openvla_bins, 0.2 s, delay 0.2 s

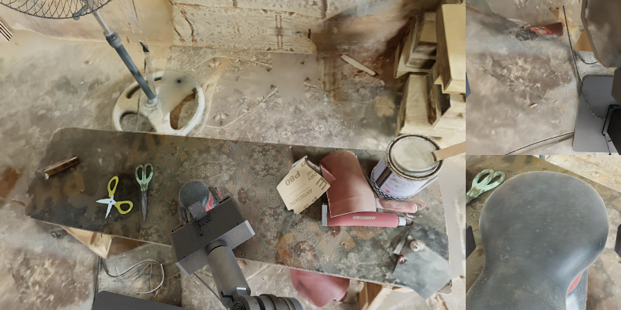R -81 109 671, -33 -41 85, 86 -50 9, 80. L -736 66 773, 17 46 87, 98 5 -21, 80. Camera 727, -18 -46 -87

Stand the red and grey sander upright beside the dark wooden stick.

126 126 134 128 128 128 241 128 128 128 128 128 128 255
